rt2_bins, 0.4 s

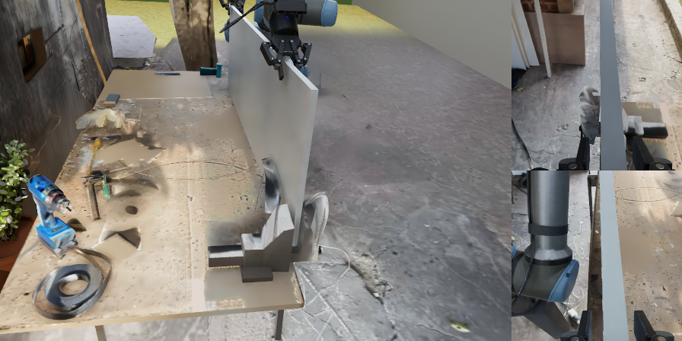R 269 163 408, 4 69 -72, 100 -6 0, 40. L 329 1221 462, 4 74 -67, 100 -6 0, 40. Camera 681 2200 804, -23 -82 -53, -97 24 6

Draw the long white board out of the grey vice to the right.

0 128 128 128 128 128 128 140 128 129 126 128 128 128 138
